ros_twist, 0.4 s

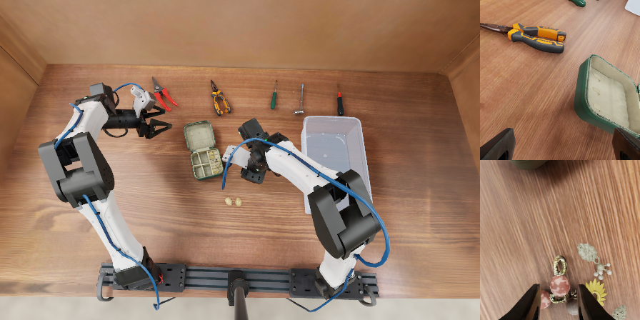R 319 -25 36, 8 21 -97, 96 -28 2, 26. L 471 255 95, 33 -81 -48, -86 -47 20, 68. Camera 31 -4 857, 37 1 -93, 3 -100 0

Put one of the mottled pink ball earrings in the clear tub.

right_twist: {linear: {x: 0.000, y: 0.002, z: -0.024}, angular: {x: -0.02, y: 0.04, z: 0.01}}
right_gripper: {position: 0.026}
left_twist: {linear: {x: 0.000, y: 0.000, z: 0.000}, angular: {x: 0.00, y: 0.00, z: 0.00}}
left_gripper: {position: 0.069}
